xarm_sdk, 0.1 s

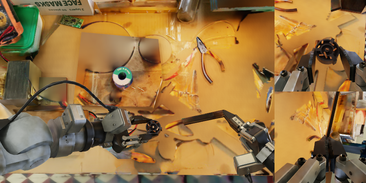R 476 -175 108, 73 52 -44, 39 21 90, 5. L 445 0 98, 17 -76 -63, -91 -36 19, 34. Camera 320 -16 845, 28 6 -96, 1 -100 -6
right.set_servo_cartesian([476.4, -175.5, 107.7, 116.1, -3.1, 124.0])
right.set_gripper_position(42)
left.set_servo_cartesian([444.6, 0.1, 97.7, 163.6, -48.9, -55.7])
left.set_gripper_position(291)

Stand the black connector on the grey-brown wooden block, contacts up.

right.set_servo_cartesian([478.3, -161.4, 102.7, 119.6, -4.2, 124.8])
right.set_gripper_position(0)
left.set_servo_cartesian([440.0, 36.5, 90.8, 165.6, -48.7, -54.1])
left.set_gripper_position(0)
